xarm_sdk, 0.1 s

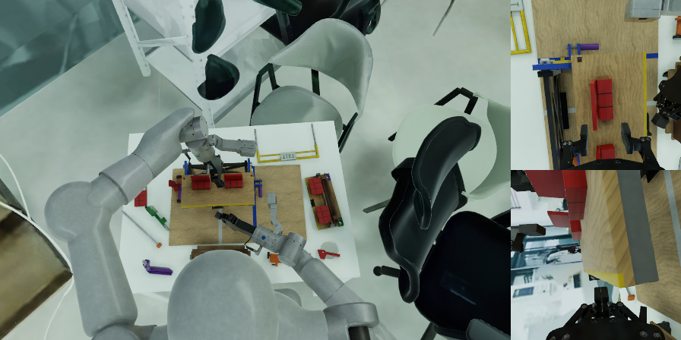R 372 61 121, 52 84 -16, -9 -13 -99, 0. L 478 42 185, -13 -24 -96, -99 3 12, 41. Camera 18 -35 1278, 40 -2 -92, -7 -100 -1
right.set_servo_cartesian([371.8, 60.8, 120.7, -99.4, 0.6, -32.2])
right.set_gripper_position(0)
left.set_servo_cartesian([478.5, 41.5, 185.3, 172.8, -14.2, -90.2])
left.set_gripper_position(498)

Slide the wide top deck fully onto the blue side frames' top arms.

right.set_servo_cartesian([386.8, 65.3, 120.8, -99.3, 0.7, -32.1])
left.set_servo_cartesian([477.7, 42.3, 185.5, 172.5, -14.3, -90.0])
left.set_gripper_position(504)
